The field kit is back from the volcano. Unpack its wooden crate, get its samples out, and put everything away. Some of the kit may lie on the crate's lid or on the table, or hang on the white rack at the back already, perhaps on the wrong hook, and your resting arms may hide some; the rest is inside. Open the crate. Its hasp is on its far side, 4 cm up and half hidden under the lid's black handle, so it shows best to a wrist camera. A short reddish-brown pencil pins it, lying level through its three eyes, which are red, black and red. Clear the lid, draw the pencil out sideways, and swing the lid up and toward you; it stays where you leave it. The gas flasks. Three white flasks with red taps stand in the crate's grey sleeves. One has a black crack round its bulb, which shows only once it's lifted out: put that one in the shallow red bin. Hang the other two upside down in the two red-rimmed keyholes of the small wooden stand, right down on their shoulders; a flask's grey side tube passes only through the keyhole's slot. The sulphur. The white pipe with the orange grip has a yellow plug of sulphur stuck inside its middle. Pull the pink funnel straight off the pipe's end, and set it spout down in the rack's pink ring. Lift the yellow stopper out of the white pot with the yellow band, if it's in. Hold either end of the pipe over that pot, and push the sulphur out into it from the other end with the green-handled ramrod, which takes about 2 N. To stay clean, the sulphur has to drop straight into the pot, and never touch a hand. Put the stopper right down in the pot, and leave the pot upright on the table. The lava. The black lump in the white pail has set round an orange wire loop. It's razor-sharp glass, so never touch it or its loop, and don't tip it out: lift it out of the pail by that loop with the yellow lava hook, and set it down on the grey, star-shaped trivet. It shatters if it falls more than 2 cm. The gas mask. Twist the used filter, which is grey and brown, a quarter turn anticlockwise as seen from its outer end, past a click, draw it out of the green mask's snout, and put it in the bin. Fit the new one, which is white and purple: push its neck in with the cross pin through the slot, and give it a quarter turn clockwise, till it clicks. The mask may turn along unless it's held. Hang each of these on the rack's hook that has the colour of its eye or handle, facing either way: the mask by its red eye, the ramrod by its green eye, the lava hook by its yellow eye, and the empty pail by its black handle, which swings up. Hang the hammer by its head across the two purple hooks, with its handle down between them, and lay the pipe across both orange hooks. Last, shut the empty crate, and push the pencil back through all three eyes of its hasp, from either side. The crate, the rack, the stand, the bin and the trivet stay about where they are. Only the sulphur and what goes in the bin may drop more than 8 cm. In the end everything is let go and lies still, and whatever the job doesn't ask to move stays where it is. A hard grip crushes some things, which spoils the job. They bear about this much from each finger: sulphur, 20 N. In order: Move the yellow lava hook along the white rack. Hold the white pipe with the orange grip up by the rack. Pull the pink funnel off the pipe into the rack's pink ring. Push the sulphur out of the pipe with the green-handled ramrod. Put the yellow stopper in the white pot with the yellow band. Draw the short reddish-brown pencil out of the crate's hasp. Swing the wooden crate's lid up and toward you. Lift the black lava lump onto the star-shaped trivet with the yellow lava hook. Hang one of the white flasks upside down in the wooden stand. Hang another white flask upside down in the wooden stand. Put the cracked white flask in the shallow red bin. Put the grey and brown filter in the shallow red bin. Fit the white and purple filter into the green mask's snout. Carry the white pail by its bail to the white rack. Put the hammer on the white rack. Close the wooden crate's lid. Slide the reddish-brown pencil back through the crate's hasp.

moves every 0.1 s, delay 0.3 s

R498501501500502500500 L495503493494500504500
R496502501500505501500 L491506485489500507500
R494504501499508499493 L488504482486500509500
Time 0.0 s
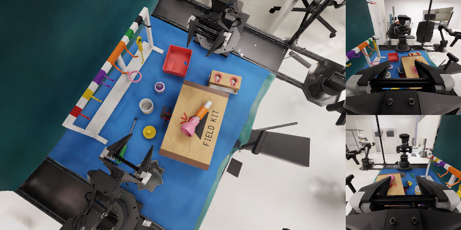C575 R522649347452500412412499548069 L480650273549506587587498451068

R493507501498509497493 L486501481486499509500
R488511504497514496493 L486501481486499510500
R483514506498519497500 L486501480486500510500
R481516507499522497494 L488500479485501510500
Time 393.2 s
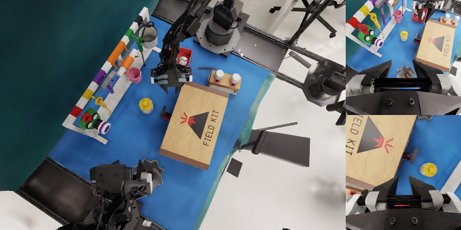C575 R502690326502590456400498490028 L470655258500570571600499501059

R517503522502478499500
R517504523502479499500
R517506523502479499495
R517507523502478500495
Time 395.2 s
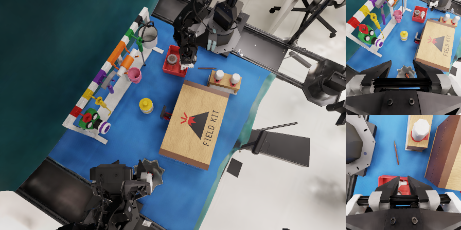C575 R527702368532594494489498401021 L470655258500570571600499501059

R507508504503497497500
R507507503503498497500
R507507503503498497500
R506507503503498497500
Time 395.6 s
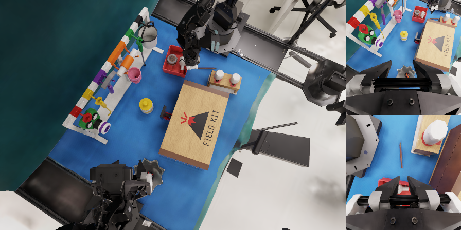C575 R529707370532595497496498400021 L470655258500570571600499501059

R504504502502498498500
R503502502
R502501501
R502501501
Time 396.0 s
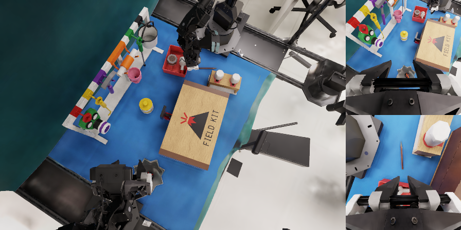C575 R530709370533594499498499400021 L470655258500570571600499501059

hold
hold
hold
R503509500
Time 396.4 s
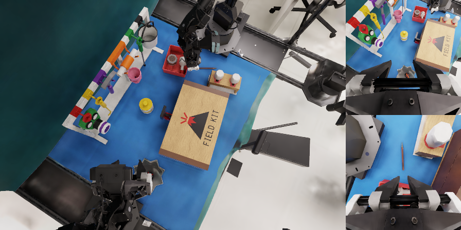C575 R531709370534594500498500400021 L470655258500570571600499501059

R507518501500499500500
R506515500
R506515499
R505515499
R506516499500499500500
R504510500
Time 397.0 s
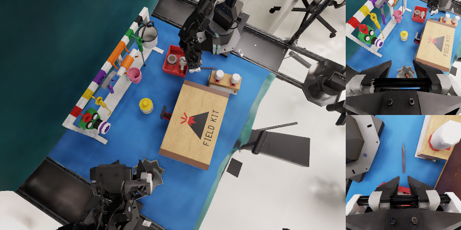C575 R533714371534594501500501400021 L470655258500570571600499501059

R503509500
R503508500
R503508499
R504508499
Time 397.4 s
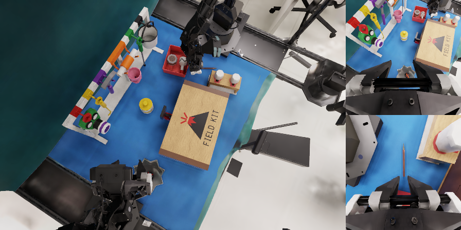C575 R535718371534594501501501400021 L470655258500570571600499501059

R503509500
R503509500
R503506500
R502503500
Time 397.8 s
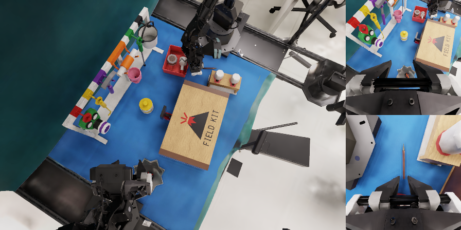C575 R536721371534594501501501400021 L470655258500570571600499501059

hold
hold
hold
hold
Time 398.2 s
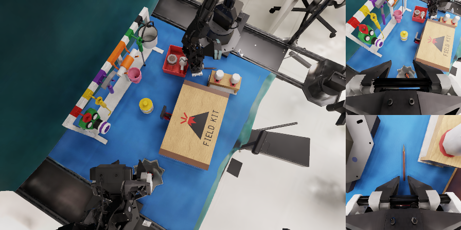C575 R536723371534594501501501400021 L470655258500570571600499501059

hold
hold
hold
R501501499500500500479
R501501500500500500479
R501501499500500500492
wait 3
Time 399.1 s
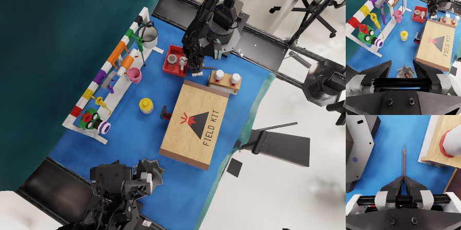C575 R536723371534594501502501400005 L470655258500570571600499501059

R501490500
R500478499
R499469499
R497466498
R496477497
R497488497
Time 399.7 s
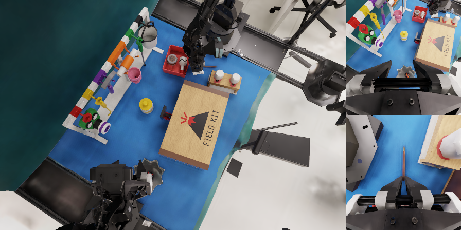C575 R537720372535594502502501400005 L470655258500570571600499501059

R496495497
R496496497
R496496497
R496496497
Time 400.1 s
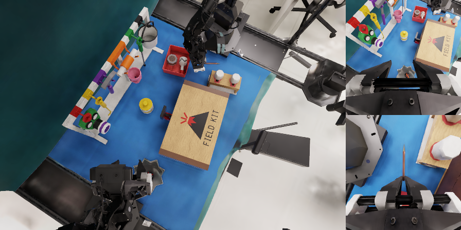C575 R537713372535594502502502400005 L470655258500570571600499501059

R497497497
R498499499
R498499499
hold
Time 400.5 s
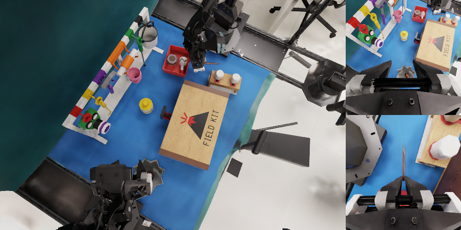C575 R537712371535594502502501400005 L470655258500570571600499501059

hold
R496484493499502499496
R492468487499503499496
R490457484499506499496
R490454484499508498496
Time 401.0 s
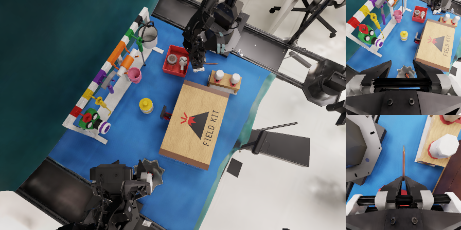C575 R536711371534594501502501400005 L470655258500570571600499501059

R490454484500512498496
R490454484501516498496
R489457484501519498496
R489460484501521497496
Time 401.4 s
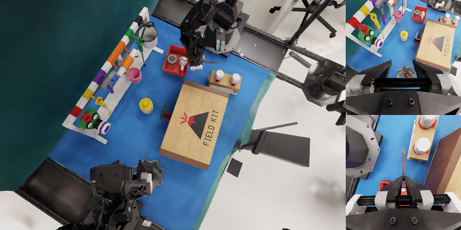C575 R533697365536593498493501400005 L470655258500570571600499501059

R489466485501522497496
R489471485501522497496
R489476485501522496496
R489480484501522495496
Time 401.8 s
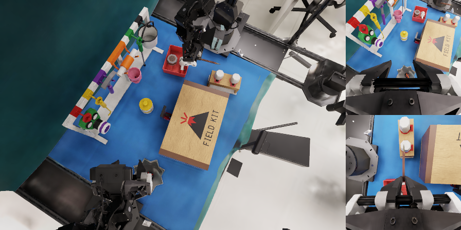C575 R530683360537593493470505405005 L470655258500570571600499501059

R488484484501522495496
R488487484501522495496
R487490483501521494496
R487493483501521494496
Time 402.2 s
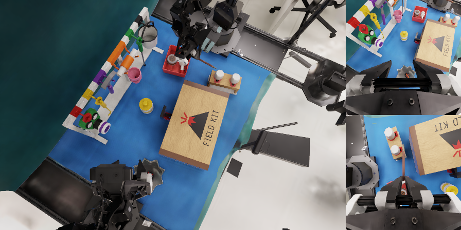C575 R527675356537592486447508415005 L470655258500570571600499501059

R486496483501522493496
R486497482501522493496
R485500481500522493496
R484502482500522493496
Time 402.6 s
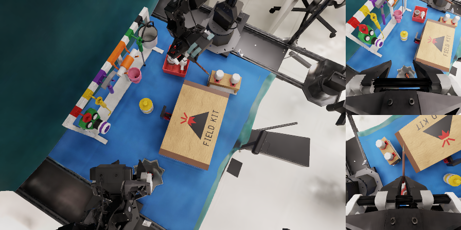C575 R523672350539590478426516435005 L470655258500570571600499501059

R483506482500522492496
R482508482500522492496
R482511482500521492496
R482513482500521492496
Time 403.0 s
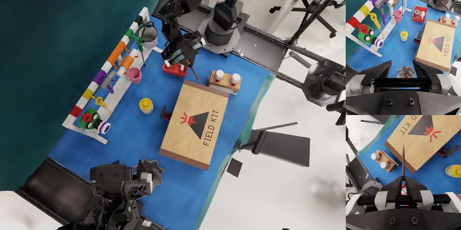C575 R519673345540587470413526458005 L470655258500570571600499501059

R480519482501522492496
R480522483500522492496
R481529486500521492496
R484535489501520492496
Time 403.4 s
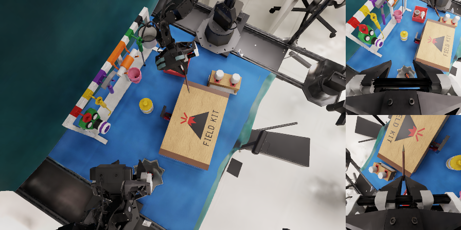C575 R515677340540584464408535480005 L470655258500570571600499501059

R489528494501514494496
R492529497501512495496
R493534498501512495496
R493530499501511496496
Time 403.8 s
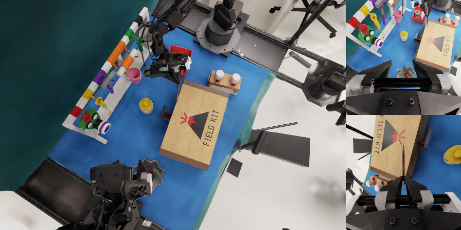C575 R508688334537581455410544505005 L470655258500570571600499501059

R496528502501509498496
R498527504502507499496
R499526505502505499496
R499522504501504499496
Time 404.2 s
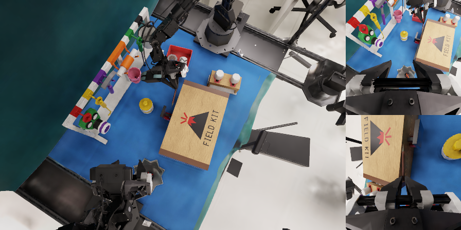C575 R507698333536580453414548517005 L470655258500570571600499501059

R498514503
R498511501
R498510499
R498510499
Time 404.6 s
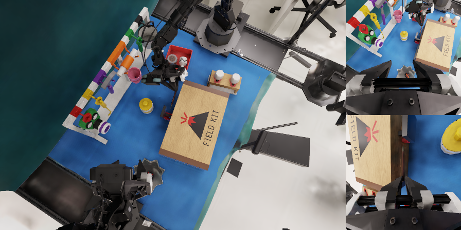C575 R507706334535581453416549523005 L470655258500570571600499501059

R499509499500501501496
R500509498
R500508498
R501509497500500501496
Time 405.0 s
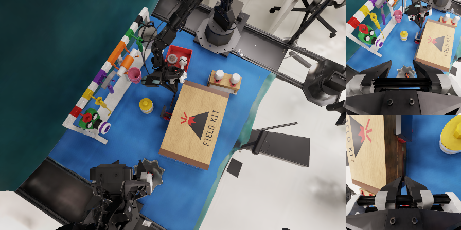C575 R506710334534581453416549524005 L470655258500570571600499501059

R502506498
R502503498
R503501499
R502501499
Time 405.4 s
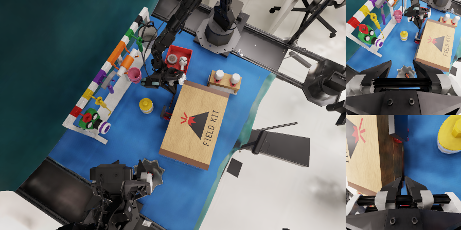C575 R505712333533582453416548526005 L470655258500570571600499501059

R502500499
R502500499
R502500500
hold
hold
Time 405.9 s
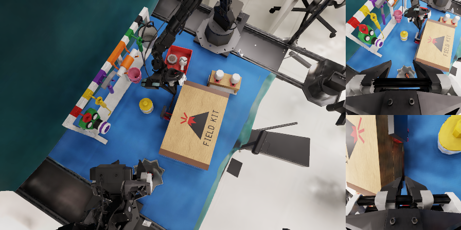C575 R505713333533582453416548525005 L470655258500570571600499501059

hold
hold
hold
hold
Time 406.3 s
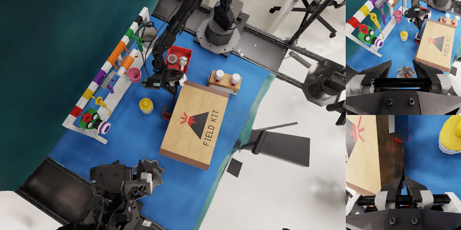C575 R506713333533582453416548525005 L470655258500570571600499501059

R499499497
R499499494
R497499492
R496499491
R495500490
R495500490
R495501491
R494500490
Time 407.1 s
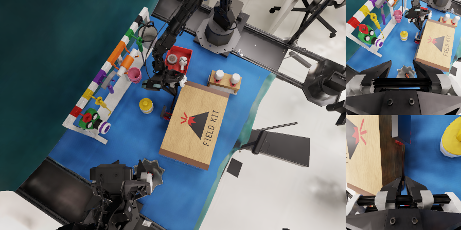C575 R506713331533582453416548524005 L470655258500570571600499501059

R496500492
R497500495
R498500497
R499500497
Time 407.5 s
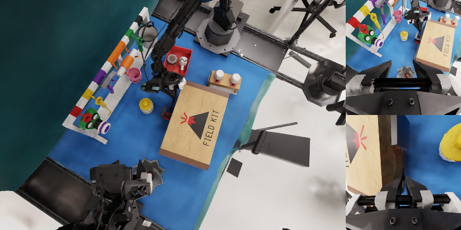C575 R505713329533582453416548525005 L470655258500570571600499501059

R498500498
hold
hold
hold
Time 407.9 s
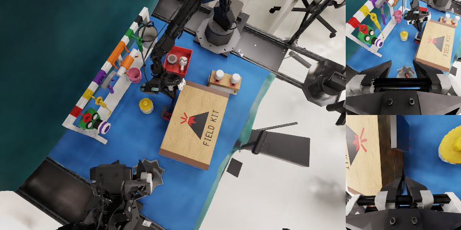C575 R504713328533582453416548525005 L470655258500570571600499501059

hold
R498500494
R496500489
R495500485
R495500484
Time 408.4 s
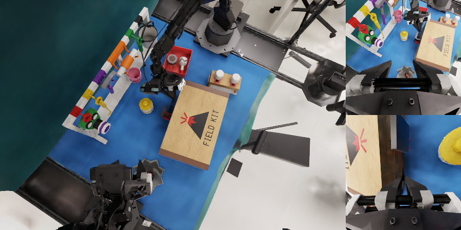C575 R504713328533582453416548525005 L470655258500570571600499501059

R495499485
R495499488
R496499490
R497498493
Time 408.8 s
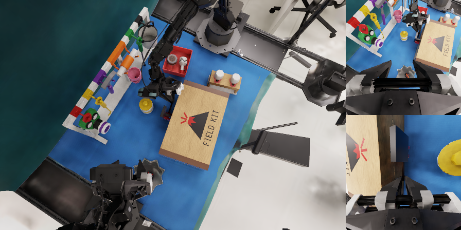C575 R502713322533582453416548525005 L470655258500570571600499501059

R498499494
R497499493
R497499492
R497499492
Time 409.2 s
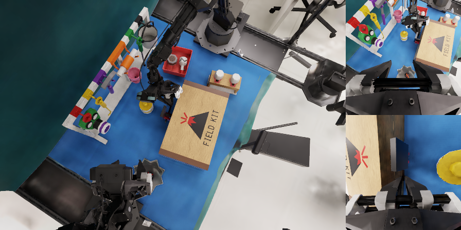C575 R501713319533582453416548525005 L470655258500570571600499501059

R498499495
R498499497
R498498499
hold
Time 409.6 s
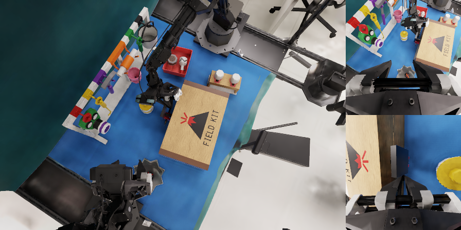C575 R501713317533582453416548525005 L470655258500570571600499501059

hold
hold
R499499500500500500515
R499499500500500500515
R500499500500500500510
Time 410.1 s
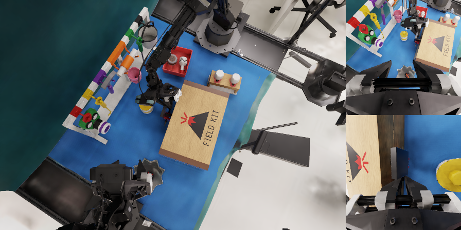C575 R500713316533582453416548525005 L470655258500570571600499501059

hold
hold
hold
hold
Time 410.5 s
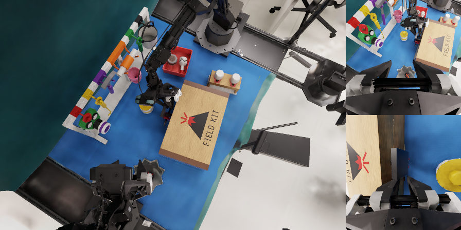C575 R500713316533582453416548525018 L470655258500570571600499501059

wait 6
R496491506
R493482511
R489474515
R484469517
R497465524498504506500
R511461531497507511500
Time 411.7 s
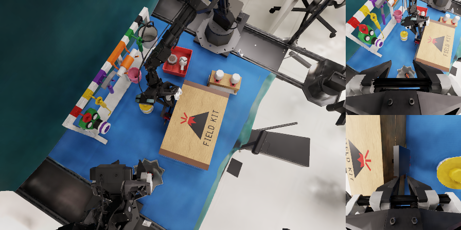C575 R501710318534582454416549524018 L470655258500570571600499501059

R523460535496507514500
R527463537496508514500
R527465538496508514500
R528466537496507513500
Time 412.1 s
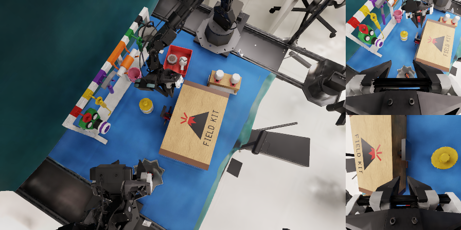C575 R501698326525583450413542527018 L470655258500570571600499501059

R530468537497506513500
R529469536497507513500
R528470536497507513500
R527470536498507513500
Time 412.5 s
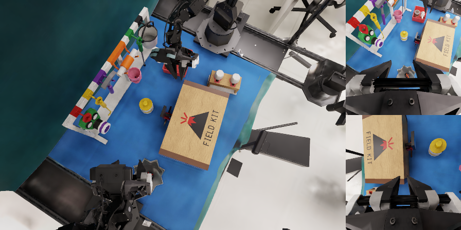C575 R510682339505582443410528533018 L470655258500570571600499501059

R527471535498507513500
R527471535498506513500
R526472534499506513500
R524474534500506512500
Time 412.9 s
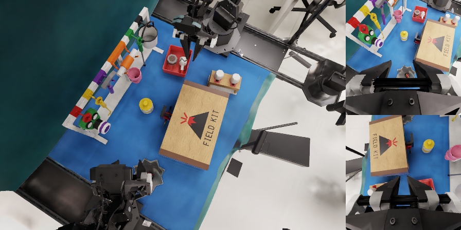C575 R519670350487578439409516539018 L470655258500570571600499501059

R514487520501503508500
R504498508502501504500
R495504501503502501500
R495505498503501499500
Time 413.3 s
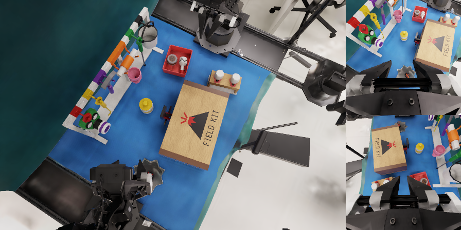C575 R531656364469570436412503547018 L470655258500570571600499501059

R496506497503500499500
R496506497503501499500
R496505497
R497503498
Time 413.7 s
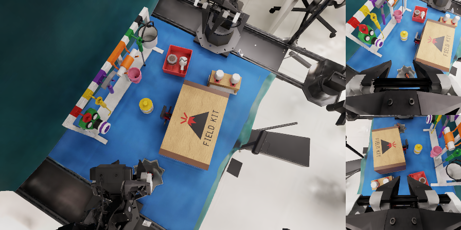C575 R532654366466569436412500547018 L470655258500570571600499501059

R499501498
hold
hold
hold
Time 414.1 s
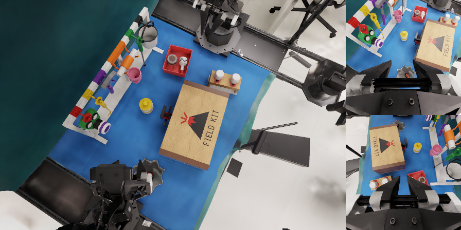C575 R530656366466571438412500548018 L470655258500570571600499501059

hold
hold
hold
hold
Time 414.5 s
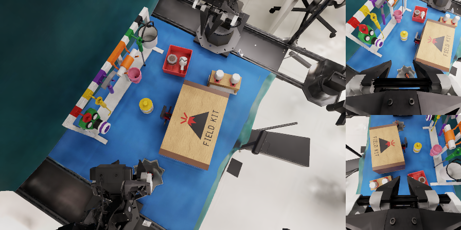C575 R530656365466571439412500548018 L470655258500570571600499501059

hold
hold
hold
hold
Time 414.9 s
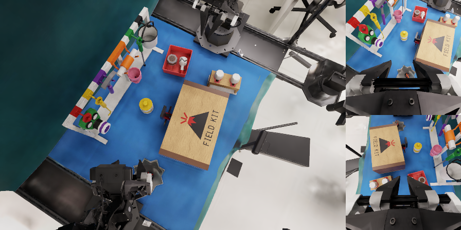C575 R530656365466571439412499548018 L470655258500570571600499501059

hold
hold
hold
hold
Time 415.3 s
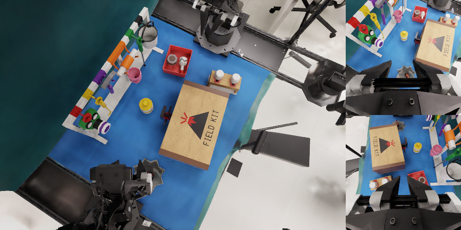C575 R530656365466571439412500548018 L470655258500570571600499501059

done
